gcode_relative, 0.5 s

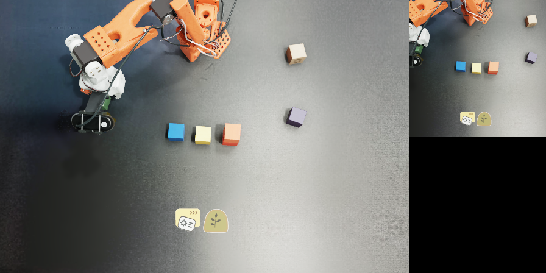R 144 -169 66, 1 -1 -100, 4 100 -1, 47. Camera 353 28 705, -22 -2 -98, -8 100 0

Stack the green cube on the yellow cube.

G91 G1 X-13.9 Y-12.3 Z-2.3 A0.7 B0.6 C-9.2 S48.5
